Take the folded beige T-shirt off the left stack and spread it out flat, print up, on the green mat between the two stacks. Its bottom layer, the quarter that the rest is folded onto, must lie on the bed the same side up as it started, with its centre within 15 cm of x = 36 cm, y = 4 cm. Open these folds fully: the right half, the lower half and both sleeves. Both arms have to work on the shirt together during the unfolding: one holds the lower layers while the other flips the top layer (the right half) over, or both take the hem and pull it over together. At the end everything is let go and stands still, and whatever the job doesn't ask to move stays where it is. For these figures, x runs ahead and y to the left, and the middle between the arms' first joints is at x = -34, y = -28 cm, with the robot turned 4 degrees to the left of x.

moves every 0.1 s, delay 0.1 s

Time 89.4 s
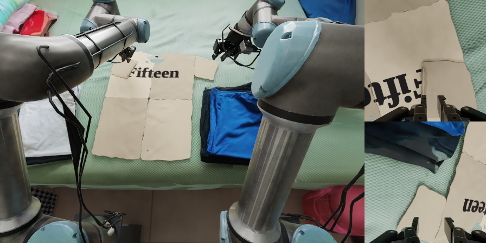C564 R535676413454589506413456480042 L429686423499600502406498534020

hold
hold
hold
hold
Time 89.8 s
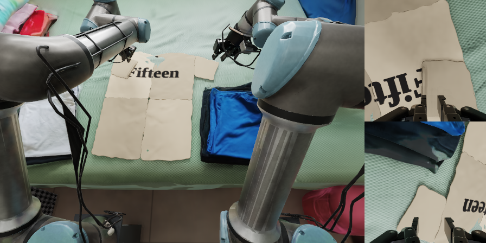C564 R535676413454589506413456480042 L429686423498600503406498534020

hold
L501507499
L503512498
L504517496
L505522495499500500500
L506524493
L507525493498499500500
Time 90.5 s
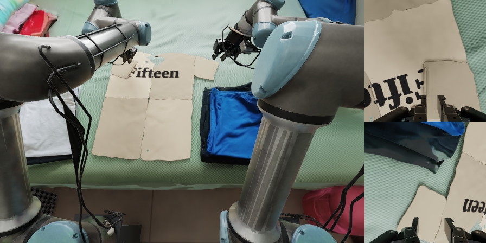C564 R535676413454589506413456480042 L430689422499600503406498534020

L506526494
L505527495
L503522497
L501519498
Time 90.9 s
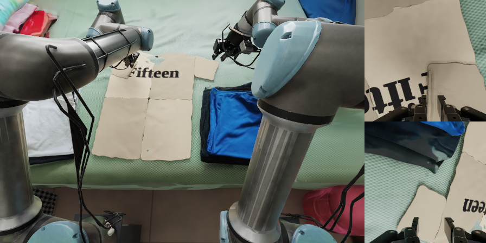C564 R535676413454589506413456480042 L431694421499600502406498533020

L501516498
L500513499
L500511499
L500509499
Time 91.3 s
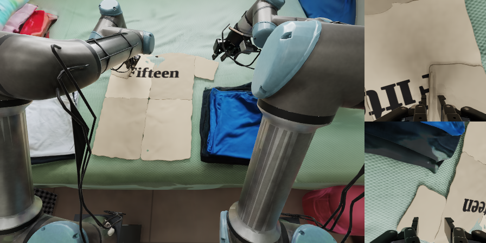C564 R535676413454589506413456480042 L432697420499600501406498533020

L500508499
L500506499
L500505499
L500504499499500500480
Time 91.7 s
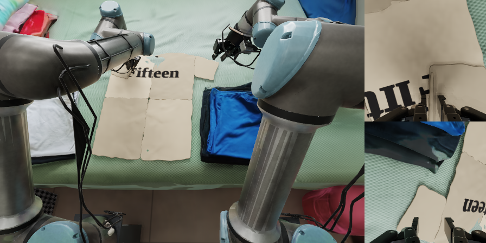C564 R535676413454589506413456480042 L432699420499600501406498533020

L500503500499500500480
L500503500499500500480
hold
L500500500500500500494
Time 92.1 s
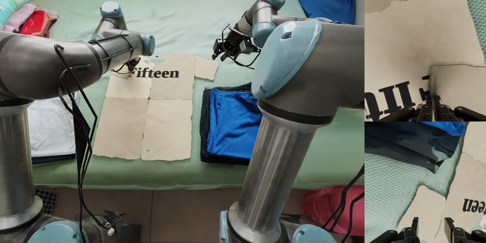C564 R535676413454589506413456480042 L432699420499600501406498533003

hold
L499501499
L499501499
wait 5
L499495499499500494500
L499490499499500488500
L498484499498500481500
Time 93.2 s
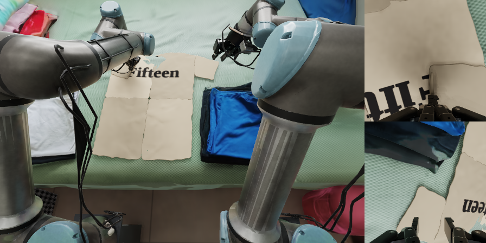C564 R535676413454589506413456480042 L432699421500600501406500533000

L497479499499500477500
L496474501499500475500
L495472501499500474500
L493472502499500474500
